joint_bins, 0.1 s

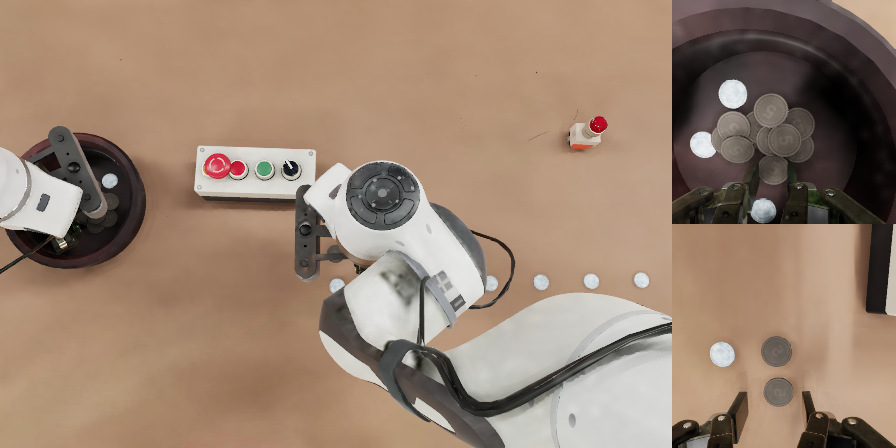R joints 45 21 -3 -131 4 151 -51, 386 -169 28, -1 -1 -100, 100 3 -1, 50. L joints -12 17 -18 -138 16 153 19, 429 272 34, 1 0 -100, -88 -48 -1, 27. Camera 267 -113 892, 18 -2 -98, 2 -100 2

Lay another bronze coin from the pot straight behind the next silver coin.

127 120 129 127 130 123 126 144 128 123 127 129 122 122 121 0
